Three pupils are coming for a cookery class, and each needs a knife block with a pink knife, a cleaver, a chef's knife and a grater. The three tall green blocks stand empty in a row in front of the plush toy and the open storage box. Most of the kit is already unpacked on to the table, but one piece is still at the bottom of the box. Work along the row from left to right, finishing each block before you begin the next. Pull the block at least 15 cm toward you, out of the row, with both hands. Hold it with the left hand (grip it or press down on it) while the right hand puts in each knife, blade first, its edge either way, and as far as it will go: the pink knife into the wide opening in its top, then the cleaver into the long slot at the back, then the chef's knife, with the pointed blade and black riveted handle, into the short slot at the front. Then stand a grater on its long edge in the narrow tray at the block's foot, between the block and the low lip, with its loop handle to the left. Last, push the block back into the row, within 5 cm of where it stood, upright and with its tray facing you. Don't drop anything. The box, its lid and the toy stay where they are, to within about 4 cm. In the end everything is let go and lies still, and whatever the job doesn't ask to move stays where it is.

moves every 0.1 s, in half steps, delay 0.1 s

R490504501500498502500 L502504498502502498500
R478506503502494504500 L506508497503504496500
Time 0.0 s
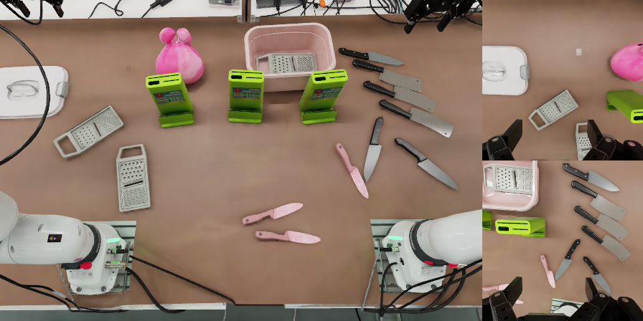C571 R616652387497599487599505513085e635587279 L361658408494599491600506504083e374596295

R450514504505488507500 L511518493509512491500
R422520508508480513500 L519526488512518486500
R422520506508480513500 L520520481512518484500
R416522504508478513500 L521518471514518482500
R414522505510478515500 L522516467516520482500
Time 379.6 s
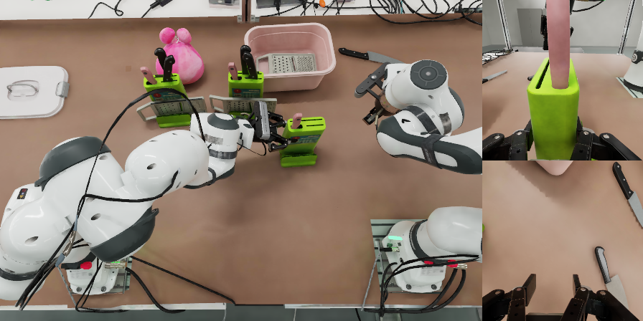C571 R612716364513596523573475564052e627586254 L544725348593535509509502400049e439619271

R558516573488488499500 L503502494
R561520573486486500500 L503502494
R572522576484484498500 L503502494
R561516569488488499500 L503502494
R565518570486488500500 L503502494
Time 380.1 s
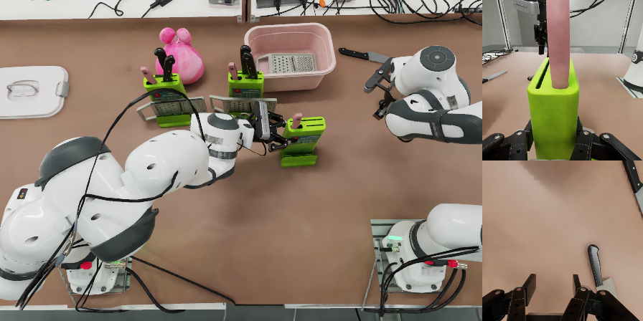C571 R623722371513598515567480571052e631586269 L544725348593535509509502400049e439619271

R569522570484486498500 L503502494
R579524571481484496500 L503502494
R569518566486488498500 L503502494
R571524566484486500500 L503502494
R573530566482484498500 L503502494
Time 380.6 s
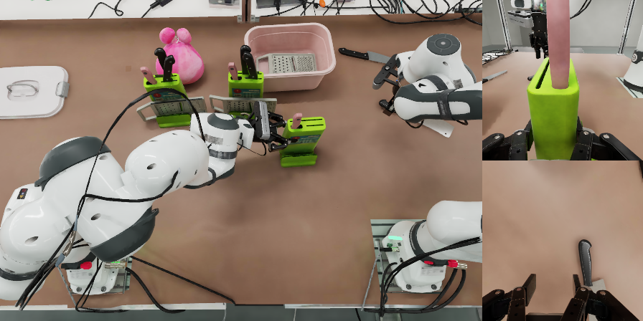C571 R634729377515599506561486578052e636588283 L544725348593535509509502400049e439619271

R581534568480482499500 L503502494
R568524564484486498500 L503502494
R564534563484486500500 L503502494
R560538557486486500500 L503502494
R557540553486486498500 L503502494
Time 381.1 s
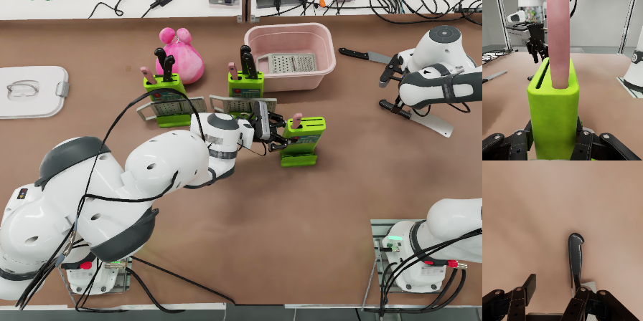C571 R644738382517598495553495585052e643594297 L544725348593535509509502400049e439619271

R550530548488488499500 L503502494
R540526545492490499500 L503502494
R533520542494492501500 L503502494
R531516536496494500500 L503502494
R529512535e507518527 L503502494
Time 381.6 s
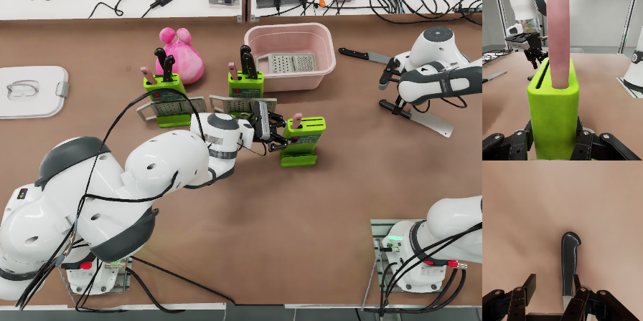C571 R647746385517598491549500587052e646598305 L544725348593535509509502400049e439619271

R528506533e505516524 L503502494
R527502535 L503502494
R519502536 L503502494
R517504536 L503502494
R517504536 L503502494
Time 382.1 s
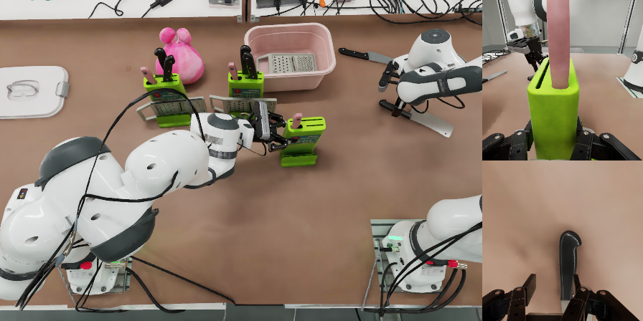C571 R649749384518598489549501587052e647600308 L544725348593535509509502400049e439619271

R517500536 L503502494
R519494536 L503502494
R519490536 L503502494
R519486536 L503502494
R516488532 L503502494
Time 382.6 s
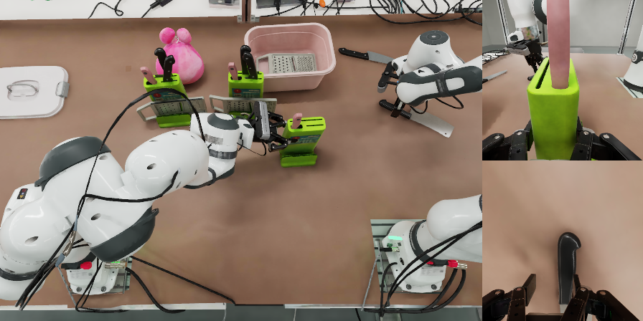C571 R650750387518598490548500588052e647601310 L544725348593535509509502400049e439619271

R509494521 L503502494
R503500508 L503502494
L503502494
R498502496 L503502494
R500500496 L503502494
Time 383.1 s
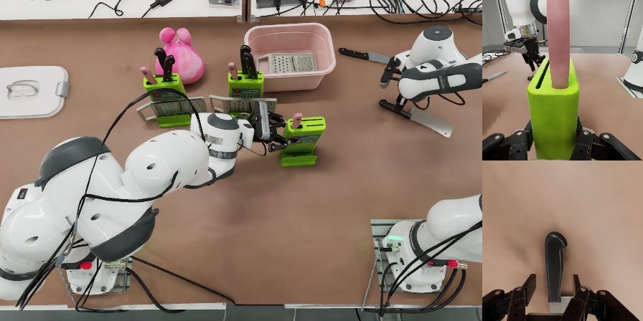C571 R651750389518598491548500588052e647602310 L544725348593535509509502400049e439619271

L503502494
L503502494
L503502494
L503502494
L503502494
L503502494
L503502494
L503502494
L503502494
R498498498 L503502494
R498498498 L503502494
R498498498 L503502494
R498498498 L503502494
R498498498 L503502494
R498498498 L503502494
R496496499 L503502494
R496496499498500498500 L503502494
R496502499 L503502494
R498508498 L503502494
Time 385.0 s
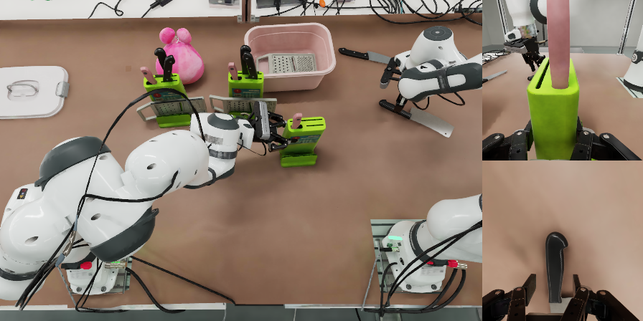C571 R651750389517598490548500588052e648602310 L544725348593535509509502400049e439619271

R498510498 L503502494
R498516498 L503502494
R498522498 L503502494
R498524498 L503502494
R498528500 L503502494
R500530502 L503502494
R500528504 L503502494
R501528508 L503502494
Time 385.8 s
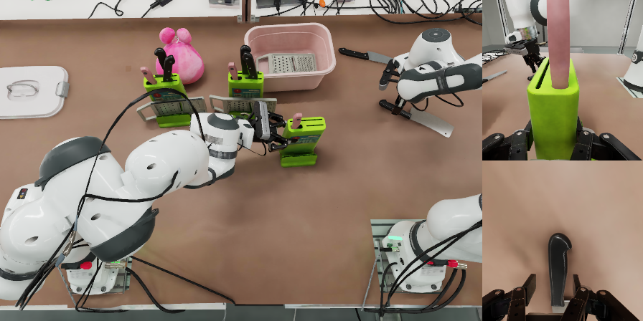C571 R651752388517598489548502588052e648603311 L544725348593535509509502400049e439619271

R501530510 L503502494
R503528512 L503502494
R504524514 L503502494
R506520513 L503502494
R508516515 L503502494
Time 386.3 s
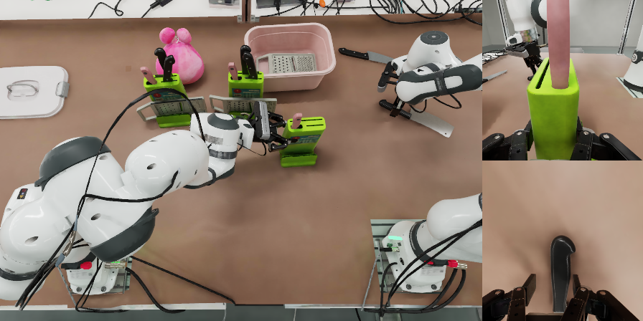C571 R650754387516598488548503588052e648604313 L544725348593535509509502400049e439619271

R508516515503500496500 L503502494
R508516513503500496500 L503502494
R505514511 L503502494
R501512508 L503502494
R499506504 L503502494
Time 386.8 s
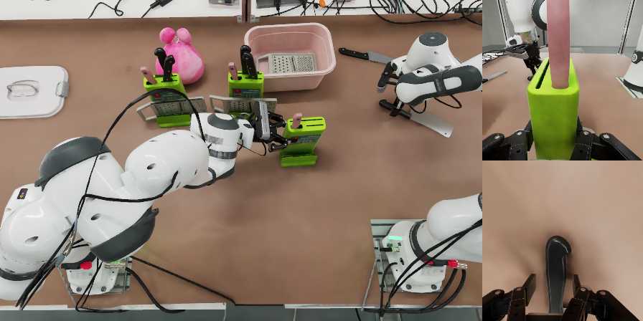C571 R651756388517598489548501588052e648605314 L544725348593535509509502400049e439619271

L503502494
L503502494
R502496500 L503502494
R502496498 L503502494
R502496498 L503502494
R502496498 L503502494
R502496498 L503502494
R502496498 L503502494
R502496498 L503502494
R502496498 L503502494
R502496498 L503502494
R502496498 L503502494
R502496498 L503502494
R502496498 L503502494
R502496498 L503502494
R502496498 L503502494
R501498496 L503502494
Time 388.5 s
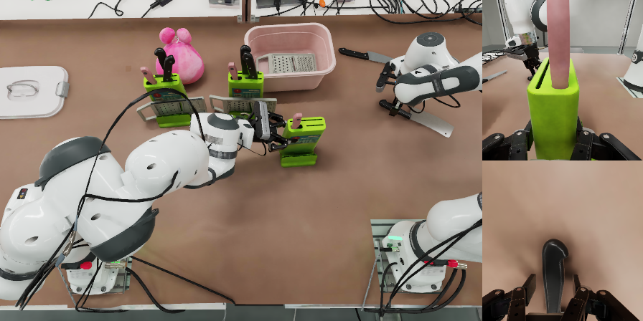C571 R651756389518598490548500588052e648605315 L544725348593535509509502400049e439619271

R500498496 L503502494
R499500494 L503502494
R499500494 L503502494
R499500494 L503502494
R500500496 L503502494
L503502494
L503502494
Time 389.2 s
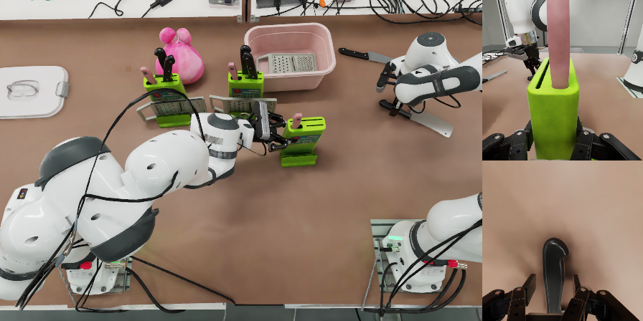C571 R651756389518598490548500588052e648605314 L544725348593535509509502400049e439619271

L503502494
L503502494
R498500500500500500460 L503502494
R498500500500500500460 L503502494
R498500500500500500460 L503502494
R498500500500500500465 L503502494
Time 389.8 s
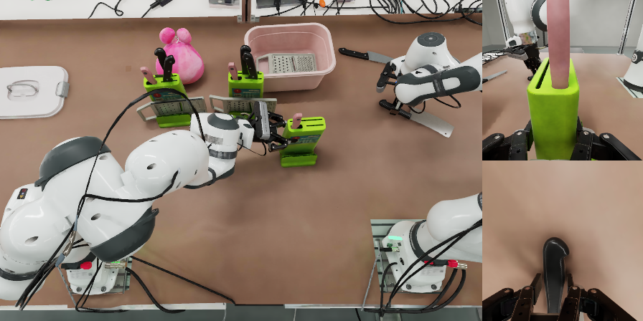C571 R651756389518598490548500588029e648605314 L544725348593535509509502400049e439619271

R498500500500500500471 L503502494
R498500500500500500471 L503502494
R498500500500500500471 L503502494
L503502494
L503502494
L503502494
L503502494
R498492500 L503502494
R500484500 L503502494
R498464500502502500490 L503502494
R498444500506502497490 L503502494
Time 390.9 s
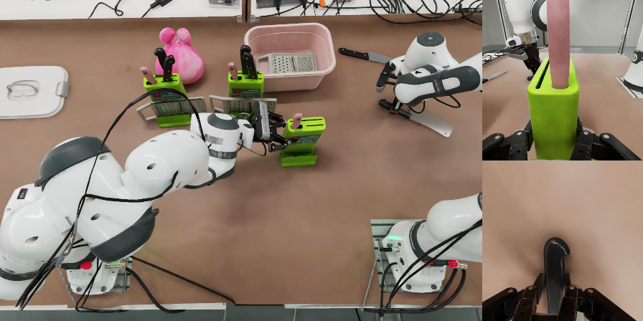C571 R650755389518598490548500588029e648604313 L544725348593535509509502400049e439619271

R488426499514508496490 L503502494
R477414497524512495490 L503502494
R459410497533518494490 L503502494
R443408497543520493490 L503502494
R425404495548522494490 L503502494
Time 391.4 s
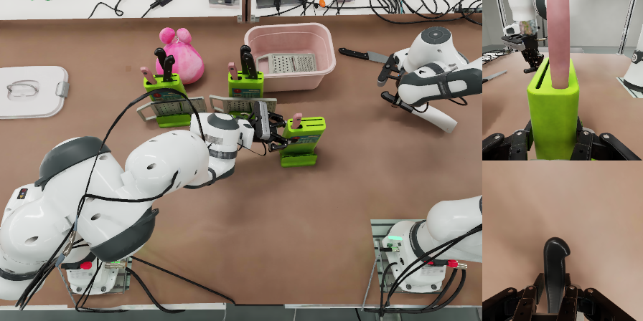C571 R646742391521598504553485584029e644597303 L544725348593535509509502400049e439619271

R415400495550522498490 L503502494
R409392495551522502490 L503502494
R409384497553522505490 L503502494
R407378497554522509490 L503502494
R405374496552520512490 L503502494
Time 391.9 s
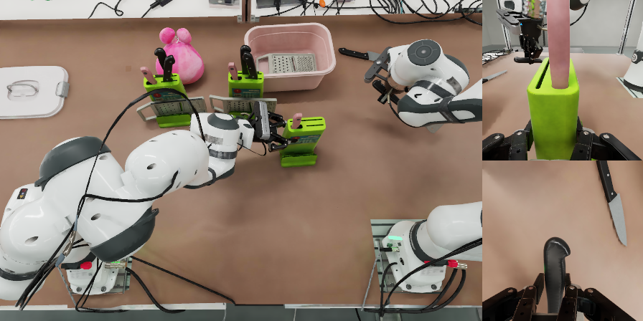C571 R627725391523592532563461568029e636589285 L544725348593535509509502400049e439619271

R402370490552520516490 L503502494
R402368486551518518490 L503502494
R403364482551516520490 L503502494
R405362478551516522490 L503502494
R408358473552514526490 L503502494
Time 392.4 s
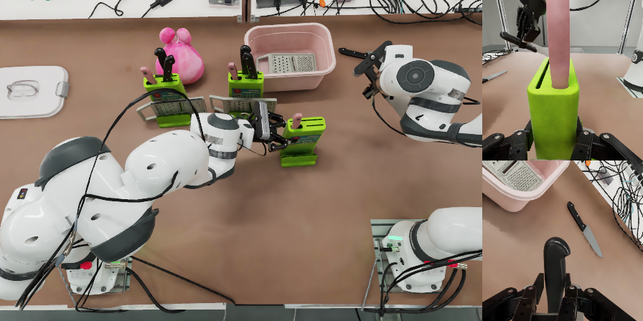C571 R608704388519581556574451546029e631586264 L544725348593535509509502400049e439619271

R409356469552514528490 L503502494
R411352463550512530490 L503502494
R412350459548512530490e498530351 L503502494
R414346454546510533490e508538354 L503502494
R413344450547508534490 L503502494
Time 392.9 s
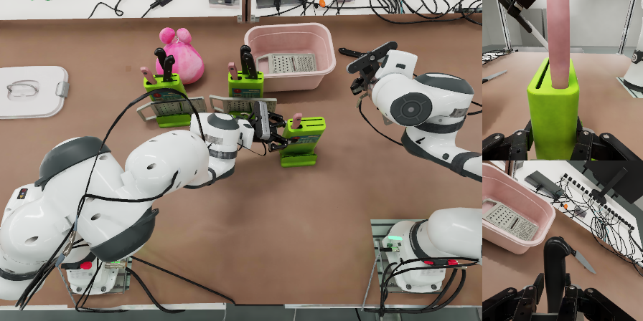C571 R591681381511564576585454527029e627589240 L544725348593535509509502400049e439619271

R415346446545508539490 L503502494
R414346442543508541490 L503502494
R413352436540506545490 L503502494
R411354432536506548490 L503502494
R410364429532506550490 L503502494
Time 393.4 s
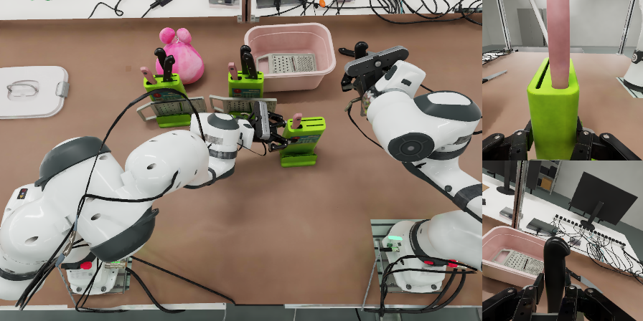C571 R574656370501543590595472513029e629599217 L544725348593535509509502400049e439619271

R410374429531504553490 L503502494
R413396432527504551490 L503502494
R416414438524504549490 L503502494
R436436458517502538490 L503502494
R437454467512502531490 L503502494
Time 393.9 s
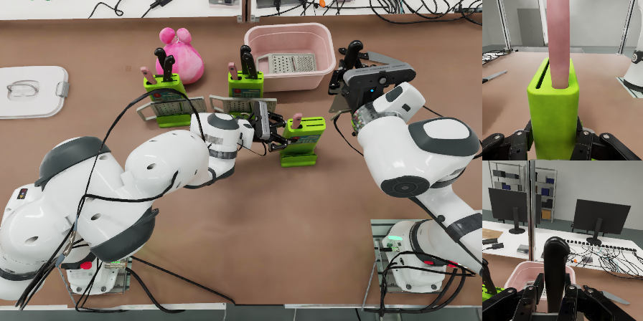C571 R561645360494530595599493509029e630607206 L544725348593535509509502400049e439619271

R441466477509502525490 L503502494
R439472481507500521490 L503502494
R440474485506500517490e480504499 L503502494
R444470489506500515490 L503502494
R449468492506500513490 L503502494
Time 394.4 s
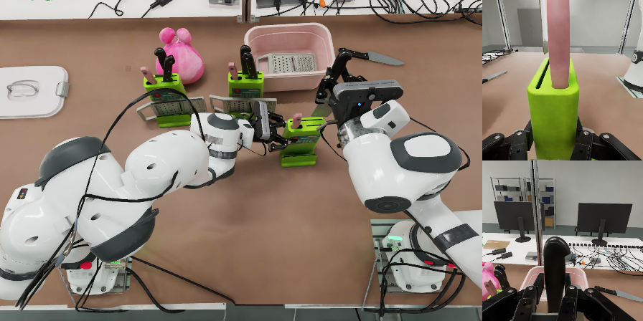C571 R554647356492527596600500508029e627611203 L544725348593535509509502400049e439619271

R453468494503500512490 L503502494
R455468496503500510490 L503502494
R459468497503500510490 L503502494
R457470497501500510490 L503502494
R457470497501500510490 L503502494
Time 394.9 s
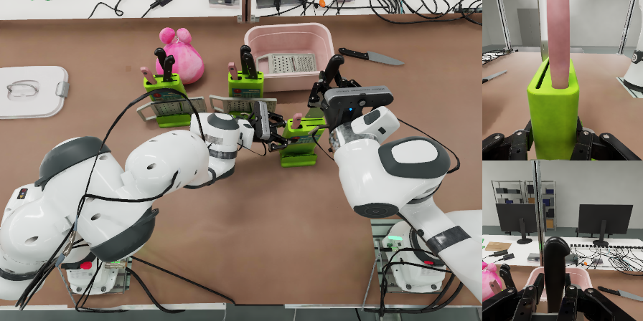C571 R551648355493525596600500508029e625612203 L544725348593535509509502400049e439619271

R457470497499500510490 L503502494
R462470499499500512490 L503502494
R466470500499498512490 L503502494
R468470502499498512490 L503502494
R470470502499498510490 L503502494
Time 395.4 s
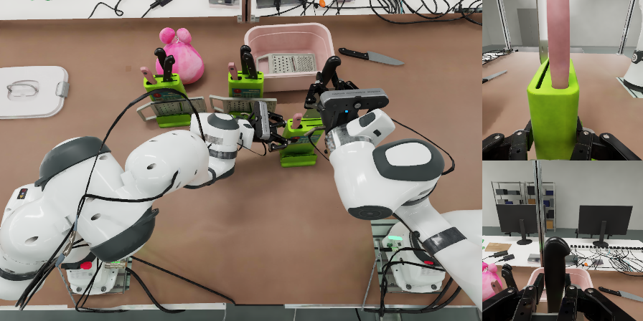C571 R550648354493525597600500507029e624612203 L544725348593535509509502400049e439619271

R468470500499498510490 L503502494
R470474500497498508490 L503502494
R478484501497498506490 L503502494
R490496503 L503502494
R499504504 L503502494
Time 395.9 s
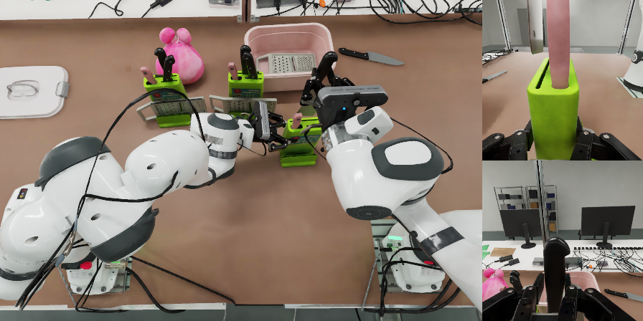C571 R545644354491524597600505509029e624611203 L544725348593535509509502400049e439619271

R504506503 L503502494
R504504501 L503502494
L503502494
R502496498 L503502494
R502496498 L503502494
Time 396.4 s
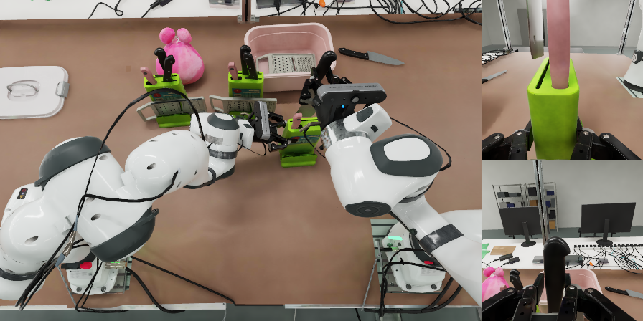C571 R546645355491526596600505508029e624610205 L544725348593535509509502400049e439619271

R501496496 L503502494
R501498496 L503502494
R500498496 L503502494
R500500496 L503502494
L503502494
L503502494
L503502494
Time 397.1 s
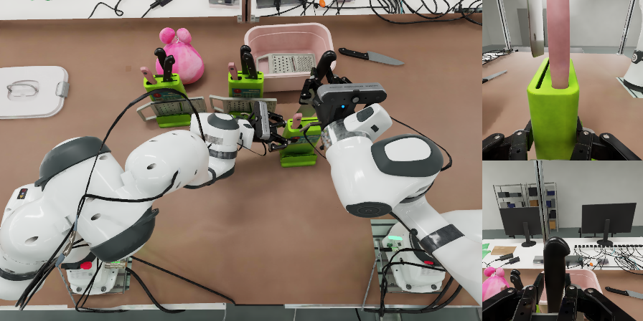C571 R545644354491525596600505508029e624610204 L544725348593535509509502400049e439619271

L503502494
L503502494
L503502494
L503502494
R503504496 L503502494
R503508492 L503502494
R504512487502500502490 L503502494
R504516485 L503502494
R505516489 L503502494
R505516491 L503502494
R503512494 L503502494
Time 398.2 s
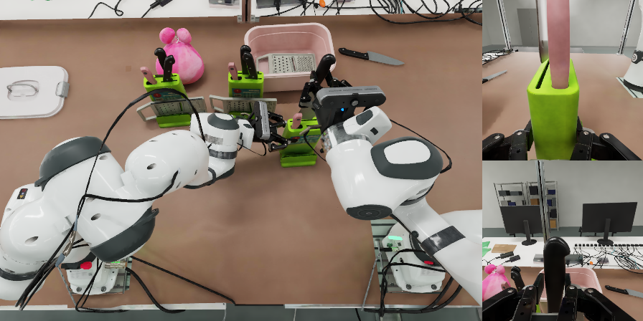C571 R545646353490526596600504509029e625610204 L544725348593535509509502400049e439619271

R503508494 L503502494
R501506496504502503490 L503502494
R501504496504502503490 L503502494
R501502496504502503490 L503502494
R503502496504502503490 L503502494
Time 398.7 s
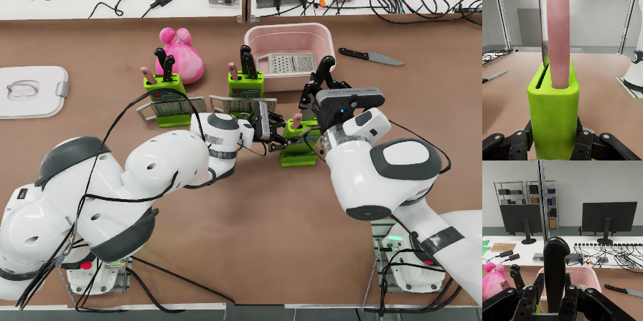C571 R545647353490527596600504509029e625610204 L544725348593535509509502400049e439619271

R504500498504502503490 L503502494
R506498499506502503490 L503502494
R506496501 L503502494
R504496501 L503502494
R500496502 L503502494
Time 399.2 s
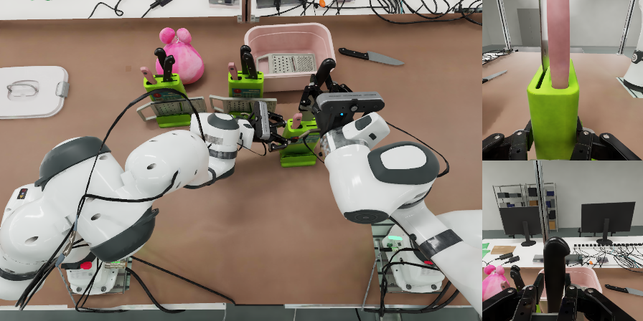C571 R546648352492524597600505507029e624612202 L544725348593535509509502400049e439619271

R498496502 L503502494
R496498502 L503502494
R496500500 L503502494
L503502494
L503502494
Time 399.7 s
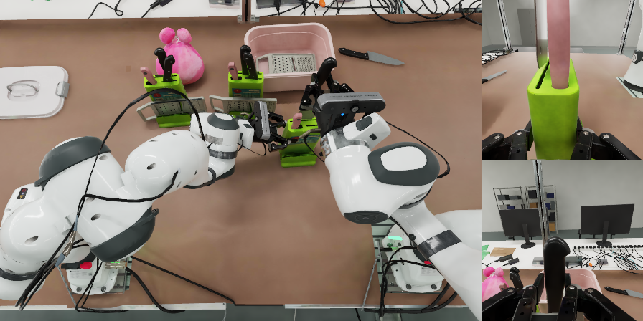C571 R546647353491523597600506508029e623613202 L544725348593535509509502400049e439619271

L503502494
R498502500 L503502494
R498504500 L503502494
R498508500 L503502494
R498510500 L503502494
R500514500 L503502494
R500518500 L503502494
R500518502 L503502494
R500518502 L503502494
R500512502 L503502494
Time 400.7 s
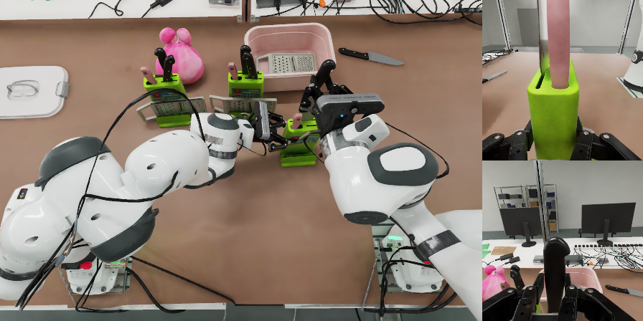C571 R546649352491524597599506508029e623613201 L544725348593535509509502400049e439619271

R500508502 L503502494
R500506500 L503502494
R498504500 L503502494
R498504500 L503502494
L503502494
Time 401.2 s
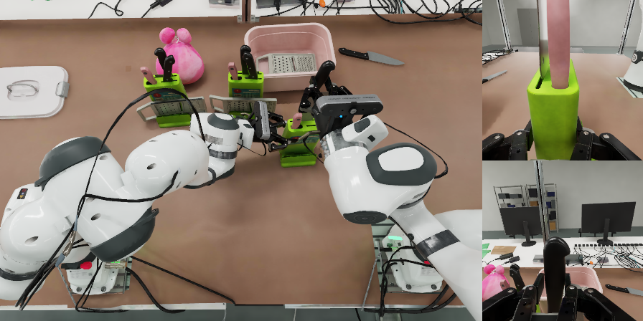C571 R546650352491524597599506508029e622614202 L544725348593535509509502400049e439619271

L503502494
L503502494
L503502494
L503502494
L503502494
R498504500 L503502494
R498512502498500500490 L503502494
R502536504 L503502494
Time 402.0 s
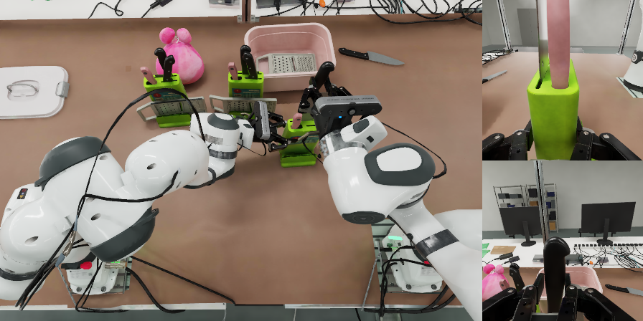C571 R546651353491524597600506508029e620614202 L544725348593535509509502400049e439619271

R507556507 L503502494
R515578508 L503502494
R523590507 L503502494
R523564503 L503502494
R522560501504500501490 L503502494
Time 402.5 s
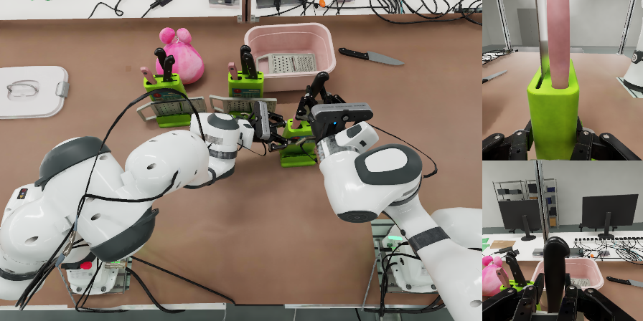C571 R547666354491527596600506508029e613618201 L544725348593535509509502400049e439619271

R520560500 L503502494
R514546498 L503502494
R514552500505502505490 L503502494
R510550499505500507490 L503502494
R506544497505500507490 L503502494
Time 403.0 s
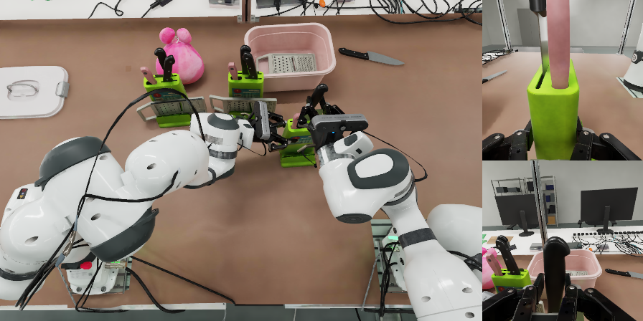C571 R549678354490527596599507508029e604629198 L544725348593535509509502400049e439619271

R506538499505500507490 L503502494
R504528500505500507490 L503502494
R502522498505500507490 L503502494
R500516496505500507490 L503502494
R498510496505500507490 L503502494
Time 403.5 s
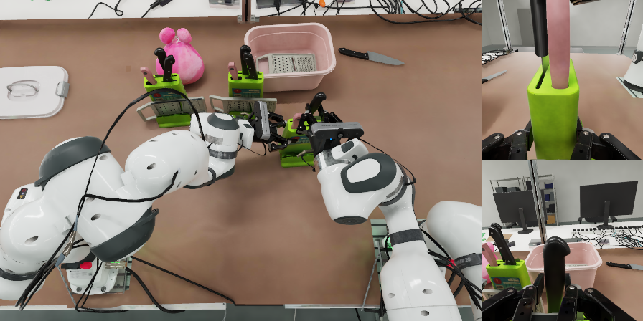C571 R551688355490527596599509508029e597640196 L544725348593535509509502400049e439619271

R498504496503500508490 L503502494
R496502497503498508490 L503502494
R496502497503498508490 L503502494
R496506497503498508490 L503502494
R498508496503500508490 L503502494
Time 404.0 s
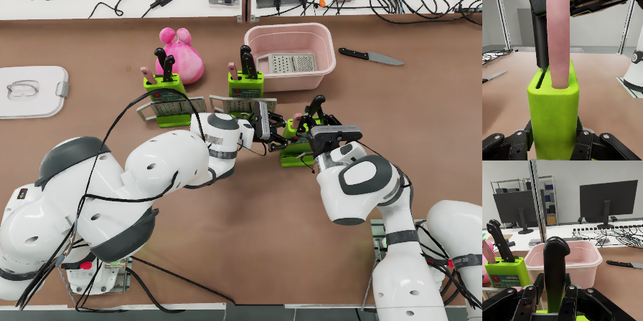C571 R551690355490526596599509508029e596645195 L544725348593535509509502400049e439619271

R498508496501500508490 L503502494
R497508494499500508490 L503502494
R497508494497500506490 L503502494
R497508494497500506490 L503502494
R497508494497500506490 L503502494
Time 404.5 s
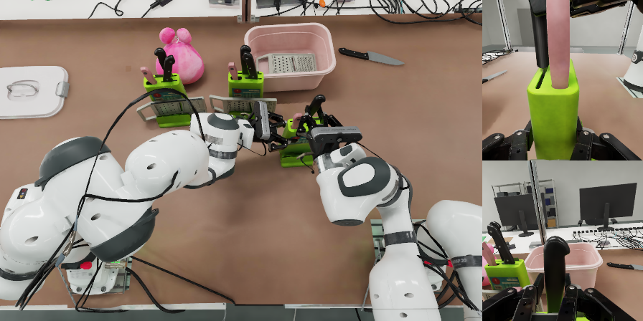C571 R551690355490524597599511508029e595648195 L544725348593535509509502400049e439619271

R495510495 L503502494
R495510495 L503502494
R495510495 L503502494
R498504496 L503502494
R500498500500500500490 L503502494
R500498500500500500514 L503502494
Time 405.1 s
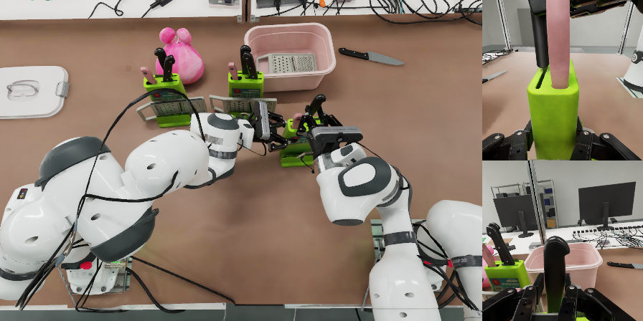C571 R551690355490524597599511508029e595648195 L544725348593535509509502400049e439619271

R500498500500500500511 L503502494
R500498500500500500511 L503502494
R500498498500500500506 L503502494
R496496497 L503502494
R495496495 L503502494
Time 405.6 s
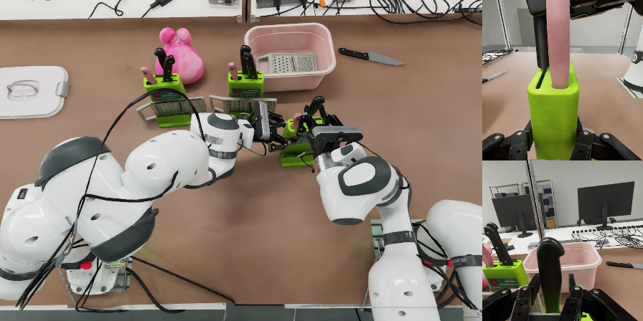C571 R552690356490524597599512507040e595648195 L544725348593535509509502400049e439619271

R495496495 L503502494
R497498494 L503502494
R497498494 L503502494
R499498494 L503502494
R500498496 L503502494
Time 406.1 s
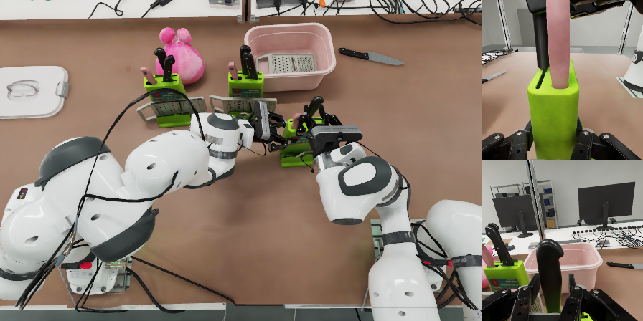C571 R551690355490524597599511508040e595648195 L544725348593535509509502400049e439619271

L503502494
L503502494
R504498500 L503502494
R505496493 L503502494
R504494485 L503502494
R506488465 L503502494
R507482447 L503502494
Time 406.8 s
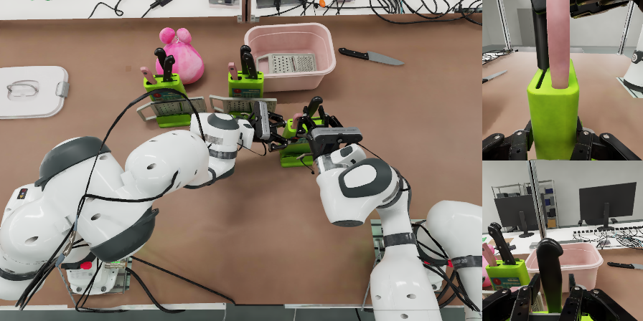C571 R551689354489522597599511508040e600645193 L544725348593535509509502400049e439619271

R507466429494500497500 L503502494
R510458416485500494500e673312515 L503502494
R513442430474500485500e686278553 L503502494
R516440448463500478500 L503502494
R523448493456500471500 L503502494
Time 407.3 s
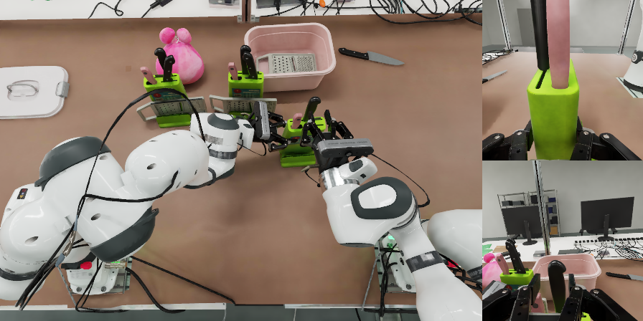C571 R552672341489520597599507510040e623629192 L544725348593535509509502400049e439619271

R524452533452498468500 L503502494
R525468567454498467500 L503502494
R519472588460496469500 L503502494
R511478589467496474500 L503502494
R512490593469496476510 L503502494
